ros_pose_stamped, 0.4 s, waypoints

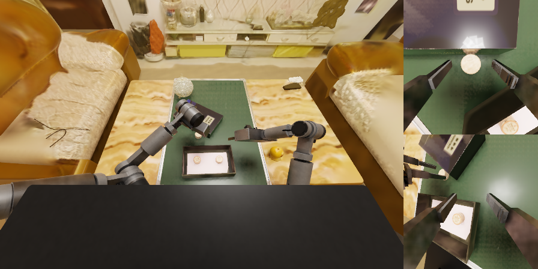R 494 -172 101, 36 43 -82, 18 -90 -39, 51. L 572 13 40, 26 -17 -95, -54 -84 1, 70. Base. Camera 146 -1 696, 53 -1 -85, 0 -100 1
right_pose: {position: {x: 0.4944, y: -0.1719, z: 0.1008}, orientation: {x: -0.954, y: -0.050, z: -0.202, w: 0.217}}
right_gripper: {position: 0.0508}
left_pose: {position: {x: 0.5725, y: 0.0129, z: 0.0401}, orientation: {x: 0.948, y: -0.276, z: 0.148, w: 0.047}}
left_gripper: {position: 0.0700}
base: {forward: 0.0000, left: 0.0000, turn_left: 0.000}

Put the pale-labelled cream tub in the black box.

right_pose: {position: {x: 0.4944, y: -0.1721, z: 0.1007}, orientation: {x: -0.954, y: -0.049, z: -0.202, w: 0.217}}
right_gripper: {position: 0.0503}
left_pose: {position: {x: 0.5709, y: 0.0129, z: 0.0162}, orientation: {x: 0.949, y: -0.277, z: 0.146, w: 0.048}}
left_gripper: {position: 0.0296}
